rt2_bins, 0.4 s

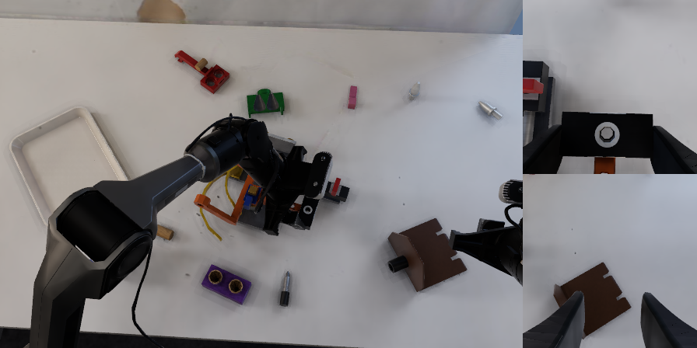R 225 -316 249, 61 -8 -79, -11 -99 2, 38. L 313 -57 71, -13 -47 -87, -96 27 0, 60. Camera -1 -14 873, 43 4 -90, 6 -100 -2

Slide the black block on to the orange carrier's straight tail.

0 128 128 128 128 128 128 158 129 130 129 128 128 128 205
